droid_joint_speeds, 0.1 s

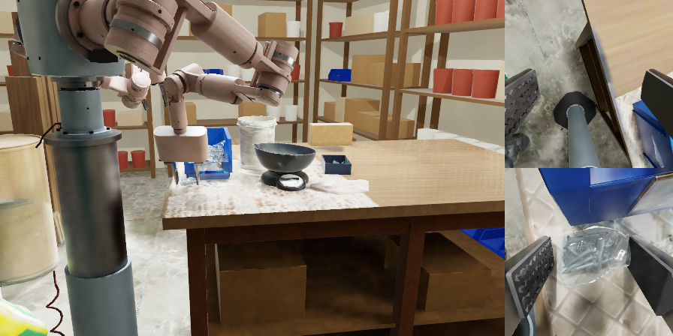R joints -28 94 -1 -100 44 83 56, 295 -12 20, 27 28 -92, 73 -68 0, 59. L joints 23 108 58 102 -130 133 9, 421 408 210, 27 -2 -96, 61 -77 19, 82. Camera -337 -1052 387, 63 73 -26, 76 -66 0

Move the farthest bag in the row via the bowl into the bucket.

[0.08, 0.03, -0.08, 0.06, 0.08, -0.07, 0.04, 0.36, 0.00, 0.00, 0.00, 0.00, 0.00, 0.00, 0.00, 0.01]
